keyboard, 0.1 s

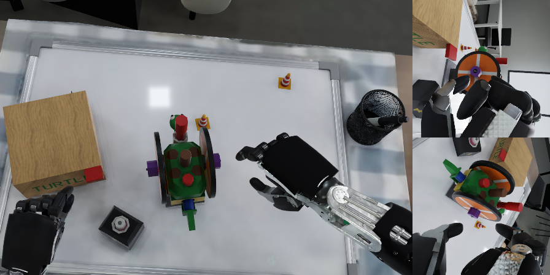R 117 676 234, -59 74 34, -52 -66 54, 42, tips 15 11 148, -2 75 142, -6 41 89, -15 37 86, -37 37 81. L -159 725 200, 68 22 70, 18 -98 13, 29, tips 42 20 135, 56 72 124, 45 47 85, 53 47 79, 68 35 63. Camera 881, 7 92 39, 100 -8 0

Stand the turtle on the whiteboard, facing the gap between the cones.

R> a10 w3 k4 q1 l3 x8 L> d2 r6 s3 i1 j2 z6
